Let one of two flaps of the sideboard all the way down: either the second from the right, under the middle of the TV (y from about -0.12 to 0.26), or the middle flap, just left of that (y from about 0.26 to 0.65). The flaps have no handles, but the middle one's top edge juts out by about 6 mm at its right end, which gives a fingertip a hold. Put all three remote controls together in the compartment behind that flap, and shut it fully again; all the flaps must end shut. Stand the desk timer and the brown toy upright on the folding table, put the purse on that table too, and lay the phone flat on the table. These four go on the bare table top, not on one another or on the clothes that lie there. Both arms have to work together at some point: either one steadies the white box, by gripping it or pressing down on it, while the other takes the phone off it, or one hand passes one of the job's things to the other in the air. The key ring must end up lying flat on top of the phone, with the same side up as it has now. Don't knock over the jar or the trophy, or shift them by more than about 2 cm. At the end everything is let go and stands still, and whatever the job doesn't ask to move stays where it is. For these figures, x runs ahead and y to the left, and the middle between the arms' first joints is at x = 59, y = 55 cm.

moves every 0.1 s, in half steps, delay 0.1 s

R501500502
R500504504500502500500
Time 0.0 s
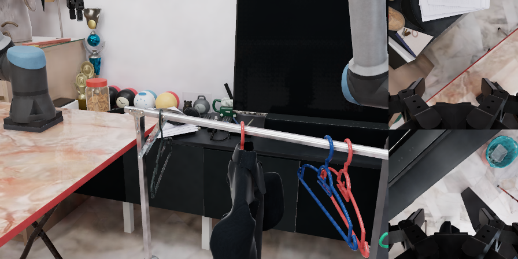C518 R676541621500600497553498415085 L387540702501600500550500414085

R500508512500506500500
R499514517499508498500
R497518523499512498500
R496524528499514498500
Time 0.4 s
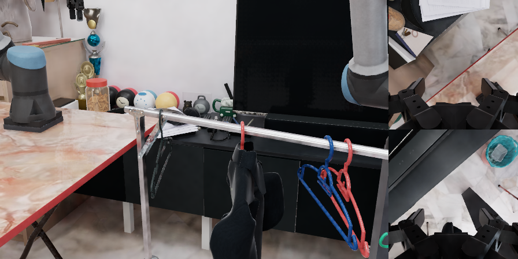C518 R676542624501600497549497413085 L387540702501600500550500414085

R495530534497516499500
R492536537497518499500
R490540541496520498500
R488544545498524497500
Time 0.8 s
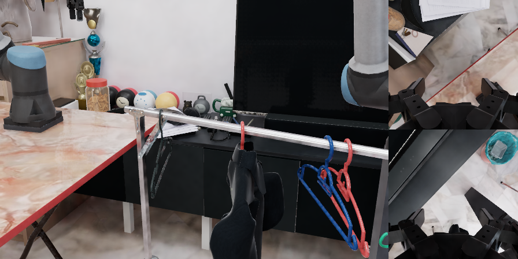C518 R675547631502600497538496408085 L387540702501600500550500414085

R484550550498526497500
R480554552498528497500
R474558553498528497500
R468564555498530497500
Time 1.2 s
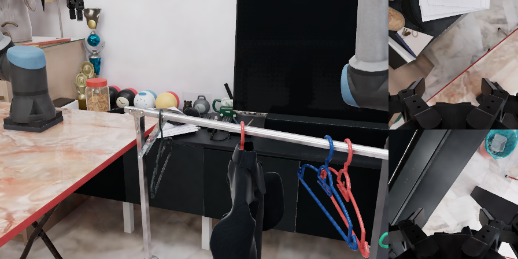C518 R672555641504600496522495403085 L387540702501600500550500414085

R462568556500532496500
R457574557500532496500
R451578553500534496500
R447582551500534496500
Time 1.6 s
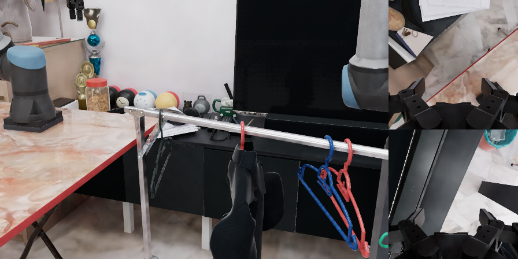C518 R665567652506600496501496400085 L387540702501600500550500414085

R439586546501536495500
R434588545501536495500
R428592539503538493500
R425594534503538493500
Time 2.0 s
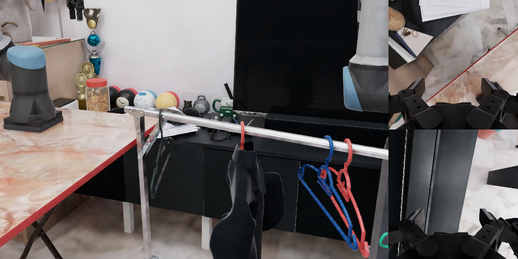C518 R654582661508600496477498403085 L387540702501600500550500414085

R422596529503538493500
R419596524503536493500
R414598517503536493500
R415598510506536494500
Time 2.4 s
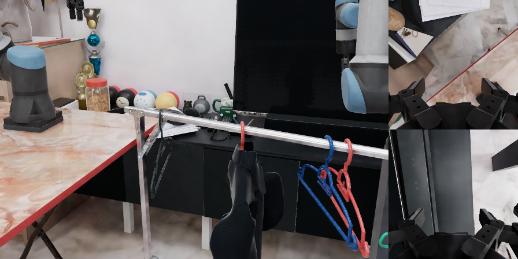C518 R639598667512599497455503411085 L387540702501600500550500414085

R412598502504536495500
R414598494507536496500
R414596489507536496500
R418594484507534496500
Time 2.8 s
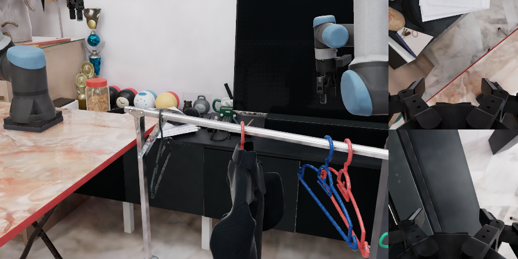C518 R624615668514599500435509424085 L387540702501600500550500414085

R419590479507534496500
R422588472507532496500
R427584469507532496500
R432580464505528497500
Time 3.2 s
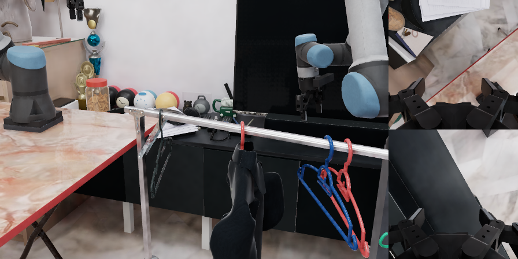C518 R609630665517599502421514440085 L387540702501600500550500414085

R437576461506528499500
R443572460508526498500
R449568458506524499500
R454562460505522497500
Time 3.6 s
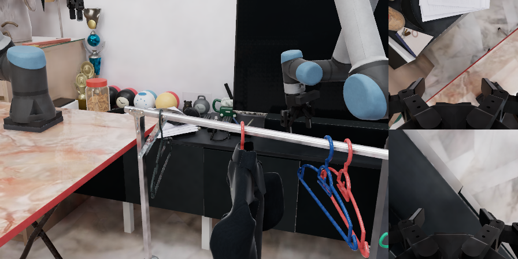C518 R598643660518598504412518455085 L387540702501600500550500414085

R460556461504520500500
R465550462503518498500
R472544466504514500500
R476536468503512498500
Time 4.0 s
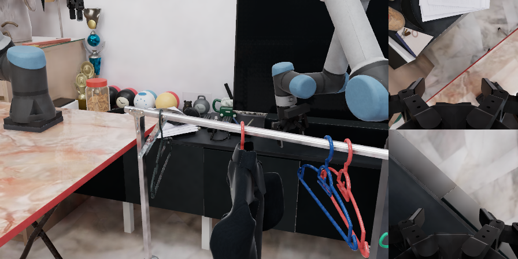C518 R591651654519598505408520467085 L387540702501600500550500414085

R482530474502510499500
R486522478500508500500
R493516485
R497508490
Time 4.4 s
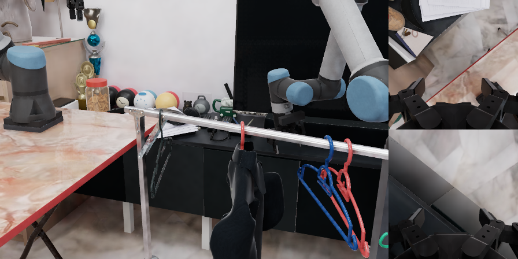C518 R588655652519598506406520472085 L387540702501600500550500414085

R499506491
R500504493
R500504493
R500504493
R501504495
R501504495
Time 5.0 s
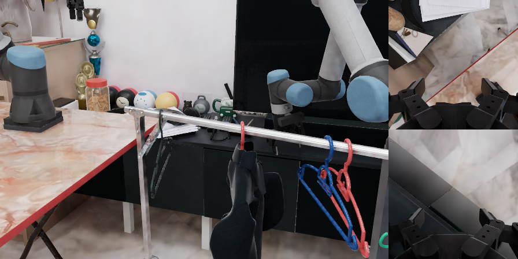C518 R588656651519598506406520472085 L387540702501600500550500414085

R501502497
hold
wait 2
R500506504500506500500
R499520514500524500500
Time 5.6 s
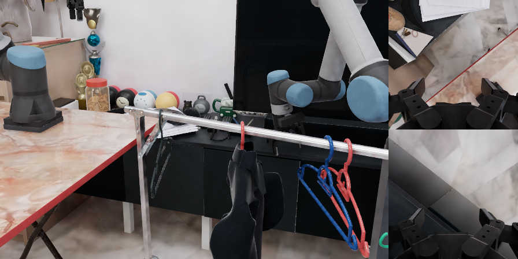C518 R588656651519598505406520473085 L387540702501600500550500414085

R498538527500546500500
R497550537500562500500
R498554539500566500500
R499548533500560500500
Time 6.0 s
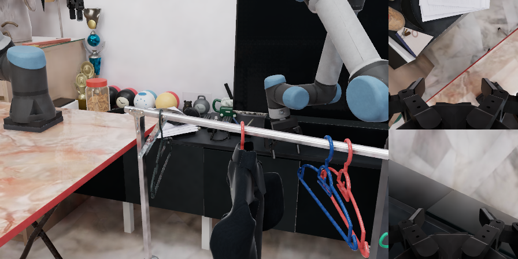C518 R588664656520598499402520505085 L387540702501600500550500414085

R503534524502542499500
R503516512502520499500
R503504505
R502500503
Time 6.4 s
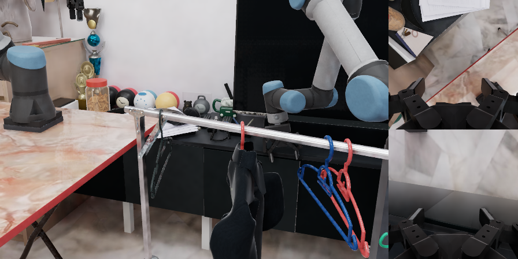C518 R588668658520598496405521523085 L387540702501600500550500414085

R502500503
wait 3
R500500504
R500500504
R500500504
R502500503
R502500503
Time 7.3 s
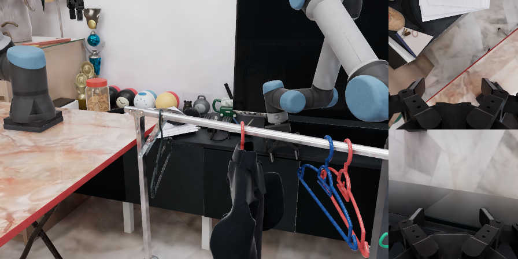C518 R588668659520598496405520523085 L387540702501600500550500414085

hold
R501500502
R501500502
R502500503
hold
R502500503
R500500500
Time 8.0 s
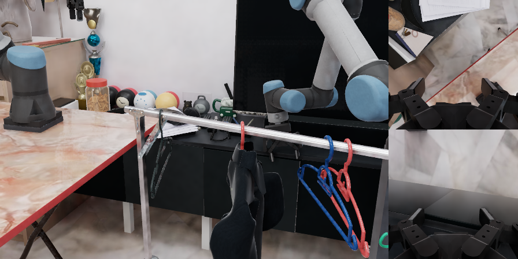C518 R588668660520598496405520523085 L387540702501600500550500414085

hold
hold
hold
R499500498
R498500497
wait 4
R499512498
R499524498
R499524498
R500516500
R498510501
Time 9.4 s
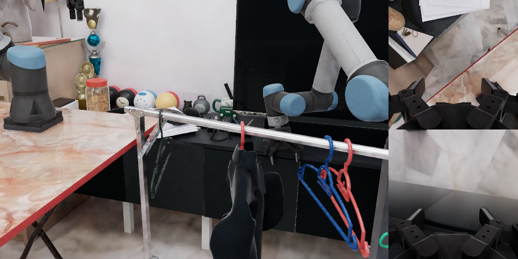C518 R589672659520598496405521523085 L387540702501600500550500414085

R498510501
R497506502
R495504496
R492502491
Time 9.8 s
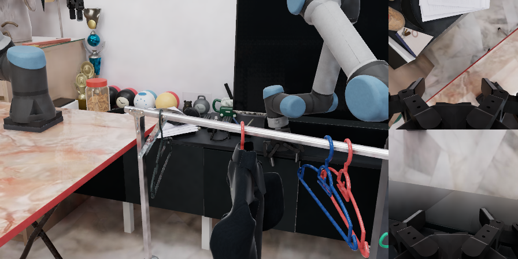C518 R589673659520598496405521523085 L387540702501600500550500414085

R489502481
R487504475
R489494481
R493482492
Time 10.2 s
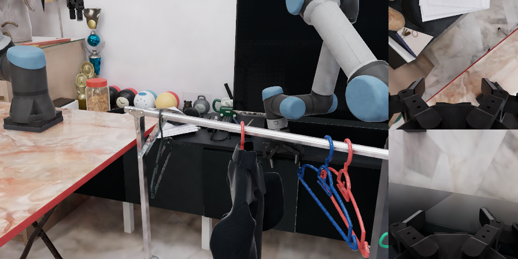C518 R587673655521598496405521523085 L387540702501600500550500414085

R497472502
R498470504
R500480504498490501500
R500490504498480501500
